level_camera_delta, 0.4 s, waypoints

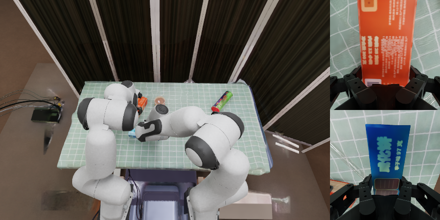R -98 1085 479, -31 95 1, -9 -2 -100, 46. L -205 1146 679, -1 100 2, 92 1 -39, 85. Camera 1181, 2 85 52, 100 -2 0

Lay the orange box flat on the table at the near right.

R425502427502510500460 L499502498498501500501
